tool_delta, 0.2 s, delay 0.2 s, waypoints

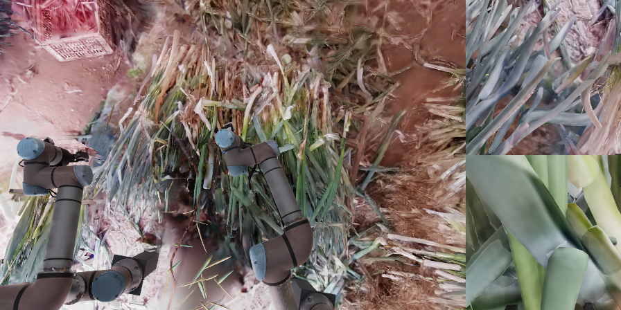R 36 1471 294, 25 96 9, -95 22 21, 52. L -684 1296 185, 0 100 -1, -97 0 -26, 87. Camera 1937, 0 99 17, 100 0 0

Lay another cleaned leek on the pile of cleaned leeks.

R500498506500500500460 L500500500500500500499
